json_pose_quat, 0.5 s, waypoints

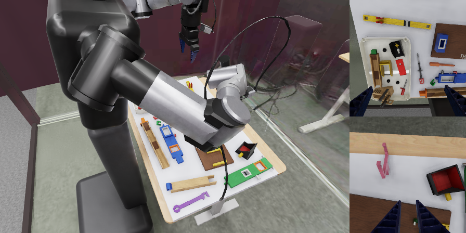R 463 -137 159, 43 6 -90, 9 -100 -2, 23. L 387 210 303, 1 0 -100, 0 -100 0, 103. Camera -19 -605 821, 26 64 -72, 92 -38 0
{"right": {"position": [0.463, -0.137, 0.159], "rotation": [0.020, -0.974, -0.040, -0.222], "gripper": 0.023}, "left": {"position": [0.387, 0.210, 0.303], "rotation": [0.002, -1.000, 0.002, -0.004], "gripper": 0.103}}

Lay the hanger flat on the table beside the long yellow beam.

{"right": {"position": [0.502, -0.072, 0.072], "rotation": [0.022, -0.946, -0.058, -0.318]}}
